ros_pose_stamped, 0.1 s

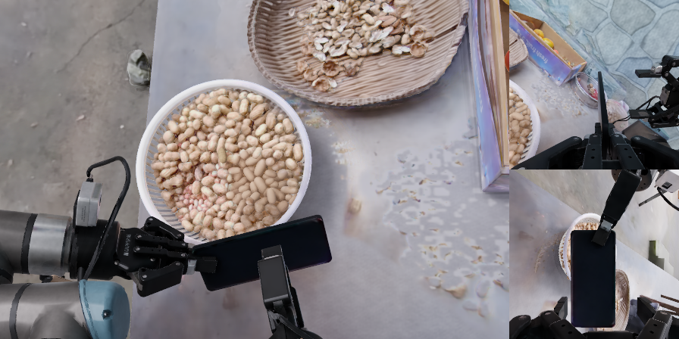R 245 11 301, 72 20 -67, 65 17 74, 88. L 266 112 261, -5 -94 -34, -71 -20 67, 9. Camera 197 -59 1021, 24 14 -96, 3 -99 -14
right_pose: {position: {x: 0.2452, y: 0.0114, z: 0.3011}, orientation: {x: 0.558, y: 0.723, z: 0.325, w: 0.246}}
right_gripper: {position: 0.0876}
left_pose: {position: {x: 0.2665, y: 0.1120, z: 0.2611}, orientation: {x: 0.747, y: -0.331, z: 0.204, w: 0.539}}
left_gripper: {position: 0.0092}

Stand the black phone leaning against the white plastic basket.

right_pose: {position: {x: 0.2346, y: 0.0003, z: 0.3166}, orientation: {x: 0.558, y: 0.723, z: 0.325, w: 0.246}}
left_pose: {position: {x: 0.2665, y: 0.1120, z: 0.2611}, orientation: {x: 0.747, y: -0.330, z: 0.204, w: 0.539}}
left_gripper: {position: 0.0003}
